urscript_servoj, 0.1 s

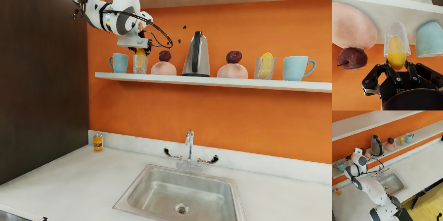R joints -6 5 9 -99 16 161 -21, 770 37 736, 83 15 -53, -16 99 3, 52. Camera -90 -349 576, 95 25 -16, 27 -96 5
servoj([-0.1071, 0.0795, 0.1573, -1.7291, 0.2815, 2.8074, -0.3613])
rq_move(102)

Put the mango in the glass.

servoj([-0.1099, 0.0631, 0.1654, -1.7662, 0.3139, 2.8479, -0.4058])
rq_move(220)
